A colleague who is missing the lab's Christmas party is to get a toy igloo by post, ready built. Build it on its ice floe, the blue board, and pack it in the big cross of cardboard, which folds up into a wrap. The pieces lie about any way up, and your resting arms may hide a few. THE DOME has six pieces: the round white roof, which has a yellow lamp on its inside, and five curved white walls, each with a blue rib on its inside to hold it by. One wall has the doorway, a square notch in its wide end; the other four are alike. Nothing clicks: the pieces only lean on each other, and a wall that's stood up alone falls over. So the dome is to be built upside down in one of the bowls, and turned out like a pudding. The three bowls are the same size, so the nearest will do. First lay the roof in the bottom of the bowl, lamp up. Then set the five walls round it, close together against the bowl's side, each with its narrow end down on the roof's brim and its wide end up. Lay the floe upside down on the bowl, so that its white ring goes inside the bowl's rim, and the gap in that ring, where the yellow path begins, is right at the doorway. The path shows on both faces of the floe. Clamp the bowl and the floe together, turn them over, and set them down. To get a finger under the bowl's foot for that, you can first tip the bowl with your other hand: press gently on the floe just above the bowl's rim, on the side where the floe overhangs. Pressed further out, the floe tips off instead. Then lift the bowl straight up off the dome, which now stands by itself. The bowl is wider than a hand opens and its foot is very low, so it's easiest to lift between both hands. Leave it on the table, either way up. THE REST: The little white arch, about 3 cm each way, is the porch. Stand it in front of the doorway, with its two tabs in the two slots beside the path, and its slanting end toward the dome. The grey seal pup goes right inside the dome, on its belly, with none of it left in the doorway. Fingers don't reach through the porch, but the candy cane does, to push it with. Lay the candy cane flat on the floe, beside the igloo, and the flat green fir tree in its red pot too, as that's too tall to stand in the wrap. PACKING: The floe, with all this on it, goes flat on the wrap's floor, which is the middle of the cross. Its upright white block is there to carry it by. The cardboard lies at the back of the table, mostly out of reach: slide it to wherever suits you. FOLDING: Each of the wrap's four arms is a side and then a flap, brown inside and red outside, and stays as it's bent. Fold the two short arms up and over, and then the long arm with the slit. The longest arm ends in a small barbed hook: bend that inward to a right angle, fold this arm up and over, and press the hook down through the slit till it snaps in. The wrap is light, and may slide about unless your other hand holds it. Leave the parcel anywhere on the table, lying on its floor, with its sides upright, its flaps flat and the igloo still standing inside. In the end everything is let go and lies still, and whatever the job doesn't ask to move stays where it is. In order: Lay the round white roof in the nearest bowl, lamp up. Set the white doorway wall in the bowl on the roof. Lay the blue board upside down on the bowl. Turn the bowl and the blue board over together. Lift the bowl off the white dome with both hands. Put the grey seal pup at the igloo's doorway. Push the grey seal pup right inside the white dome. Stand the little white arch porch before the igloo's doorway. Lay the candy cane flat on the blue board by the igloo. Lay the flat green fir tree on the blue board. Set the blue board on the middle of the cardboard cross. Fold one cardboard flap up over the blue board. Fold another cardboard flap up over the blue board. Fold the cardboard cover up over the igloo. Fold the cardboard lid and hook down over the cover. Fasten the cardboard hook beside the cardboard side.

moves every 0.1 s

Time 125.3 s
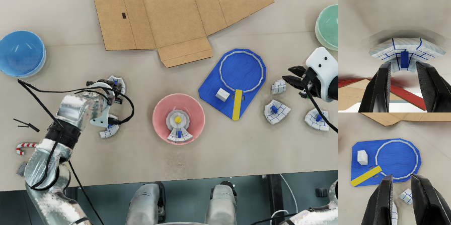C577 R573667312444566549566500575020e583631246 L466701317512585551403500524028e448647255

R500497502 L500505504
R500498502 L498502502
R500498501 L498502500
R500498501 L498502500500500502472
